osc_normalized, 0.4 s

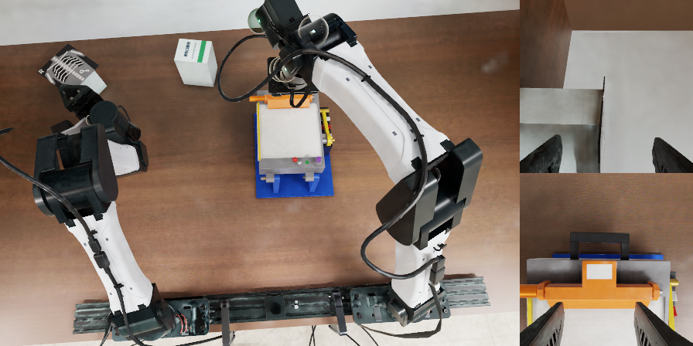R 451 -53 194, 39 -2 -92, -5 -100 0, 42. L 510 459 110, 63 77 0, 0 0 100, 55. Camera 61 30 791, 31 -1 -95, -7 -100 -1

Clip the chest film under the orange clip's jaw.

[0.000, 0.000, 0.000, 0.000, 0.000, 0.000, 0.09, 0.000, 0.001, 0.000, 0.000, 0.000, 0.000, -0.22]
